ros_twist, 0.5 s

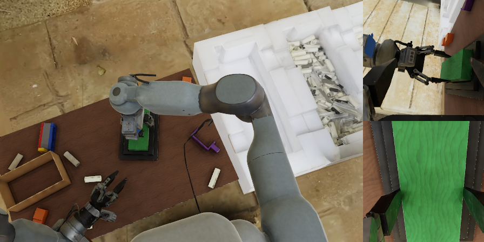R 499 36 210, 1 -1 -100, 31 95 0, 70. L 325 132 292, 55 -84 1, -17 -13 -98, 86. Camera 98 -5 1447, 29 -9 -95, -29 -96 0

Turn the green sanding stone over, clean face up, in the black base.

right_twist: {linear: {x: 0.002, y: 0.000, z: -0.017}, angular: {x: 0.00, y: 0.00, z: 0.00}}
right_gripper: {position: 0.029}
left_twist: {linear: {x: 0.001, y: 0.000, z: 0.000}, angular: {x: 0.00, y: 0.00, z: 0.00}}
left_gripper: {position: 0.086}
